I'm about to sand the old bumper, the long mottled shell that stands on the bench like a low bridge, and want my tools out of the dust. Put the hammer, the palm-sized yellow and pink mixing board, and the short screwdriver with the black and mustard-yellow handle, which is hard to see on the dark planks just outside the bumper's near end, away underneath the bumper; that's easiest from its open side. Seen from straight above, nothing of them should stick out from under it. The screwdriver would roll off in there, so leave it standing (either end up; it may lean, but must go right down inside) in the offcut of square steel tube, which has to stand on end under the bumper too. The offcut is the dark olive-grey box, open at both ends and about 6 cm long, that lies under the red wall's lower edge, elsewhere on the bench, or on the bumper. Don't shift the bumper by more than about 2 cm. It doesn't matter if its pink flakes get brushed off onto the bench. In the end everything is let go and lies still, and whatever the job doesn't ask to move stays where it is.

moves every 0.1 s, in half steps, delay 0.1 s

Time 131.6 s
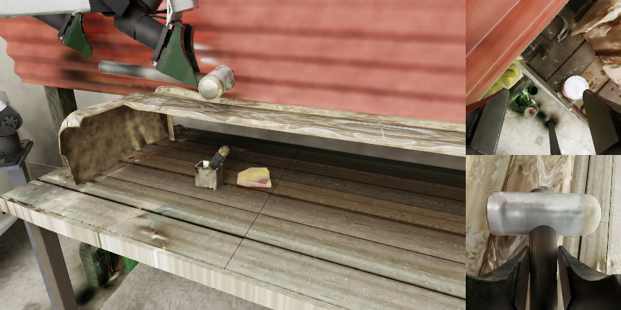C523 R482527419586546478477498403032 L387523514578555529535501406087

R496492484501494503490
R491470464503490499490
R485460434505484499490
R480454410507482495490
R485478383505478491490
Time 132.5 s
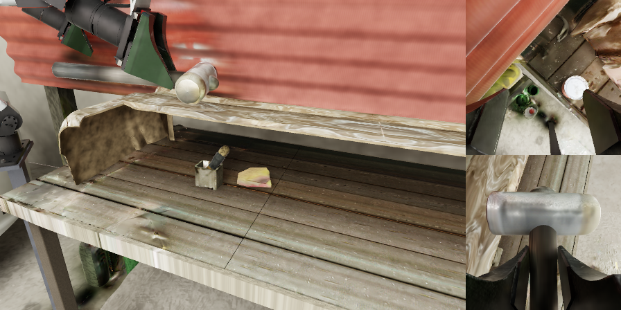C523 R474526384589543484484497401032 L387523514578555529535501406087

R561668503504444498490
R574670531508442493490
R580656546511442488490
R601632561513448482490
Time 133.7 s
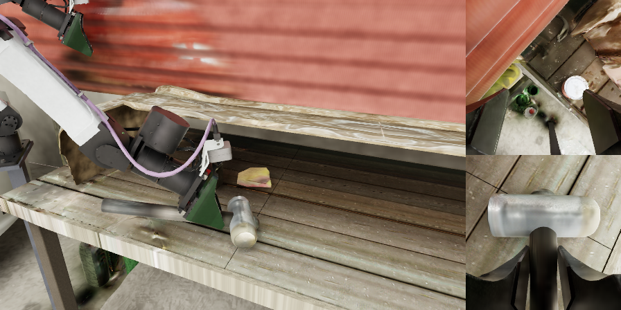C523 R499589382586551504508494401032 L387523514578555529535501406087

R543554534515478490490
R529562530514478496490
R515570530513478501490
R499566530512480507490
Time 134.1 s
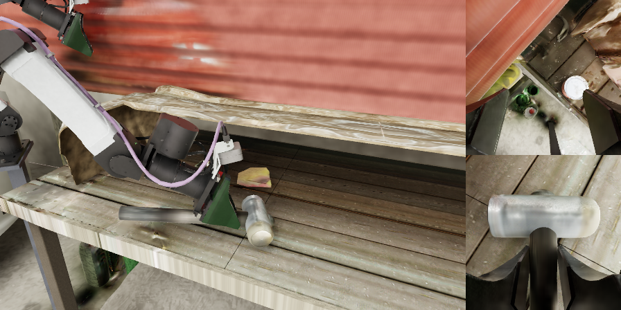C523 R504590382589545504508494400032 L387523514578555529535501406087

R486562531513482510490
R485562530512482511529
R485562530512482511529
R482566527511482513525
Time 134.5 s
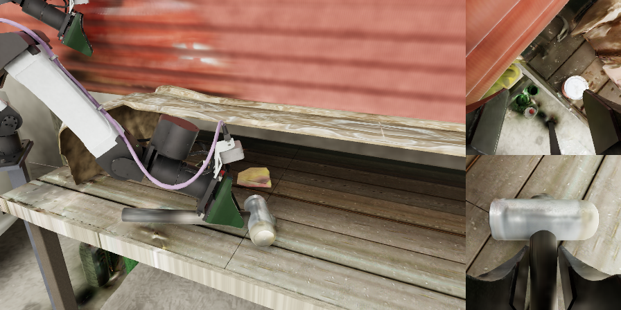C523 R509582383594534505507496400058 L387523514578555529535501406087

R451620520506480538500
R433664516501480554500
R428682516500480560500
R428680521500480560500
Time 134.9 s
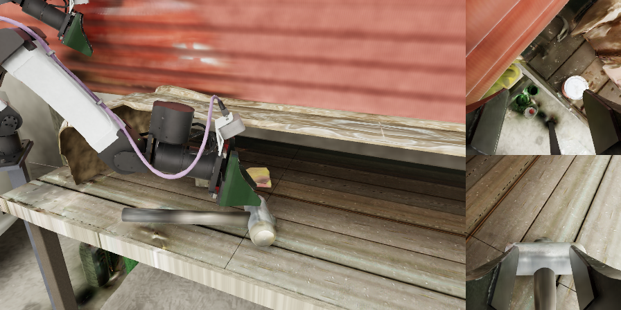C523 R512575384597524505506497400060 L387523514578555529535501406087

R414656517499480557500
R404624514499482553500
R403590508499484546500
R411546506501486535500
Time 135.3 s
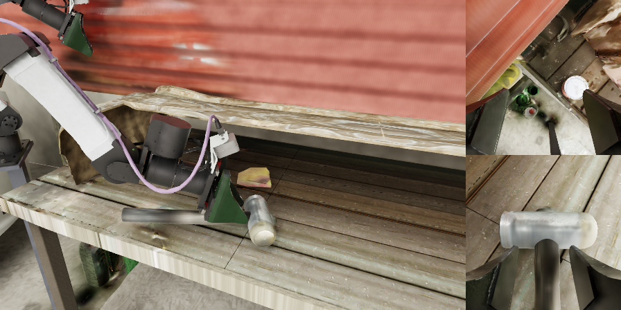C523 R501588383592539507509497400060 L387523514578555529535501406087

R434516510502486524500
R451516513503486523500
R460534514502486524500
R460550514500488528500
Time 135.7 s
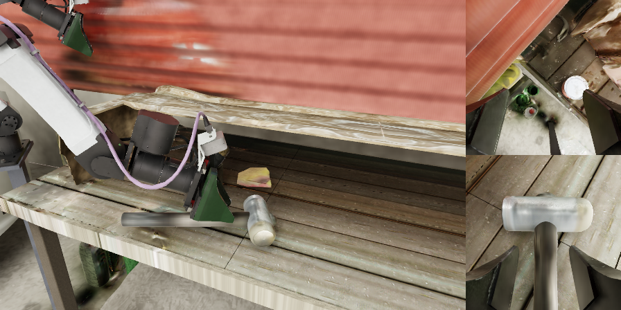C523 R499584383593537508510498401060 L387523514578555529535501406087

R460552514500488528500
R461550512500488528500
R461550512500488528500
R463546511501490526500
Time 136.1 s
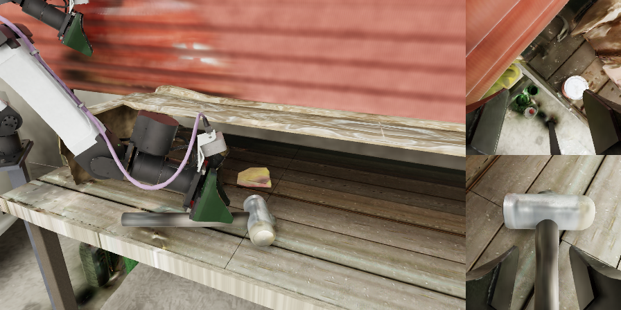C523 R498585384591539510512498401060 L387523514578555529535501406087

R470538508501492522500
R477530503499494518500
R482524499499498513500
R488518497498500511500
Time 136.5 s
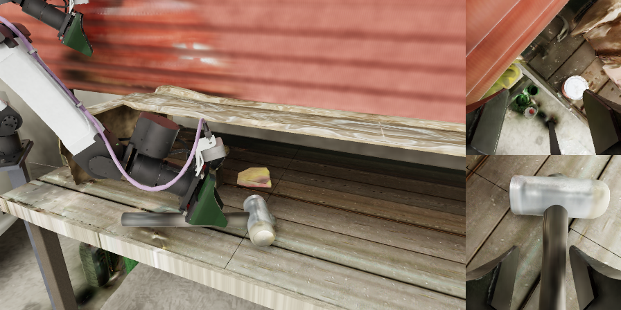C523 R495589385588545514516500401060 L387523514578555529535501406087

R493510496
R498504496
hold
R504496498
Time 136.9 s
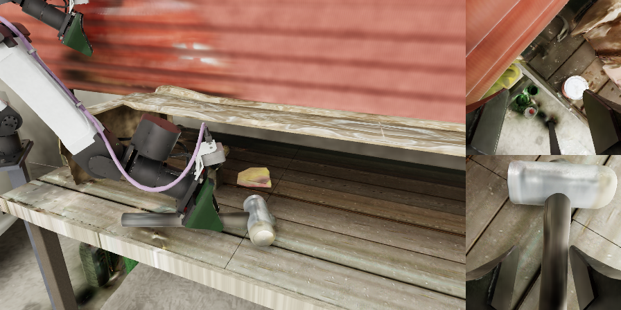C523 R493591385586549514516500401060 L387523514578555529535501406087

R504494498
R504494498
R504496498
R504496498
R504496498
R503498499
R504496500
R504496500
R504496500
R503498502
R503498502
R488480497502504489500
R474462492504508481500
R441470487504512481500
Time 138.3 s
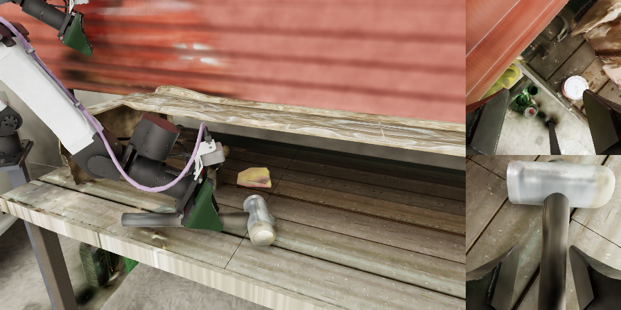C523 R490589384587547513514501401060 L387523514578555529535501406087

R420480482503514483500
R406496478503514488500
R399506483502512489500
R400504489502510489500
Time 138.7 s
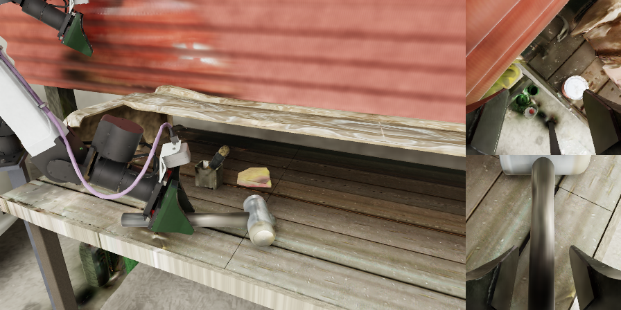C523 R475590379589545508508501400060 L387523514578555529535501406087

R404502491502508489500
R419496492501504487500
R430494494500502488500
R450494499499502490500
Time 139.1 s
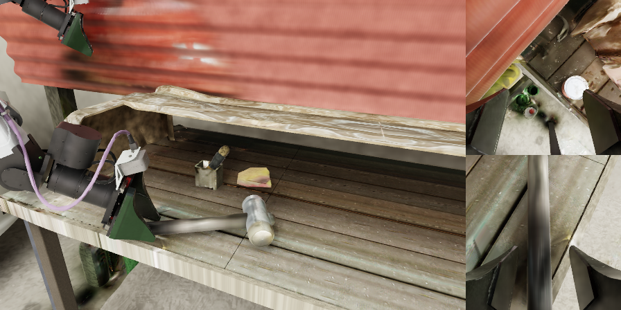C523 R459591377590543506506501400060 L387523514578555529535501406087

R464492502501502491500
R482502503499500497500
R490514501496498502500
R495514501
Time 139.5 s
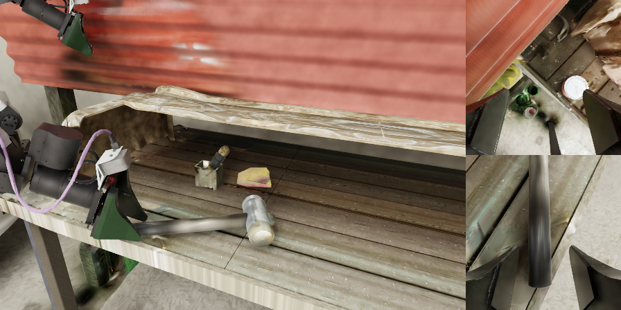C523 R455590377591541506507501400060 L387523514578555529535501406087

R495514501
R495514501496498502460
R495514501496498502460
R495514501496498502460
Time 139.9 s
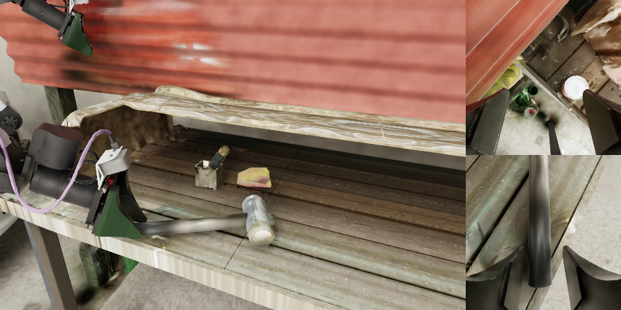C523 R455590378591541507507501400028 L387523514578555529535501406087

R495514501496498502472
R495514501498498503472
R495514501498498503472
R497498501
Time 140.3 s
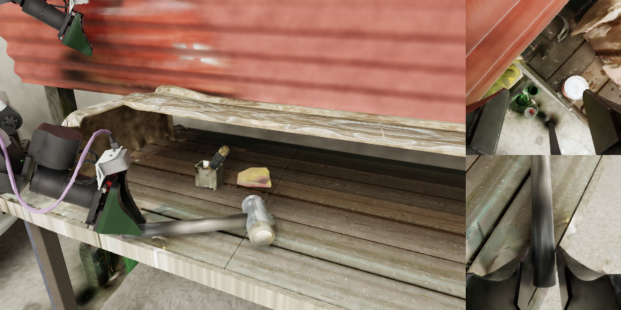C523 R455590378591541507507501400028 L387523514578555529535501406087

R499482502497498505490
R505484503495498509490
R510490503495498513490
R539478509497498501490
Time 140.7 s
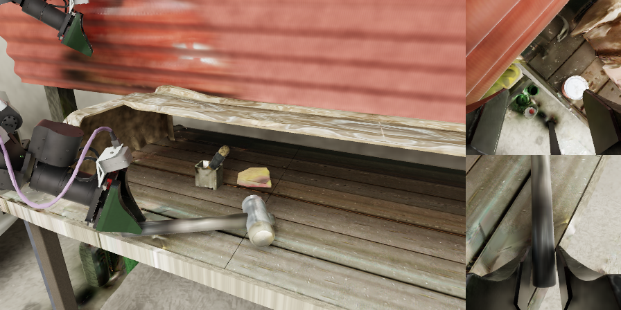C523 R456589378590544506507500400028 L387523514578555529535501406087

R565460515500498488490
R599456520500498479490
R626452527502496473490
R642452529502496469490
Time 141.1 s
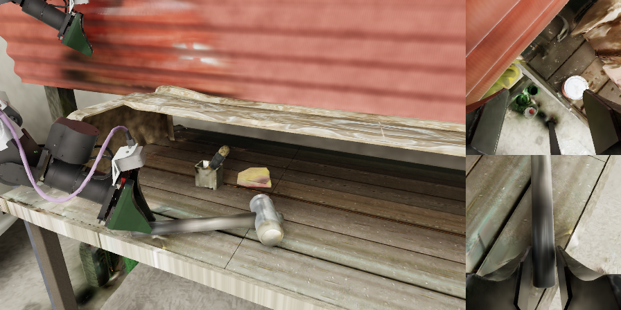C523 R464590380589545506507499400028 L387523514578555529535501406087

R645454529502496469490
R643460525502498469490
R639470523503498471490
R639474523502498473490
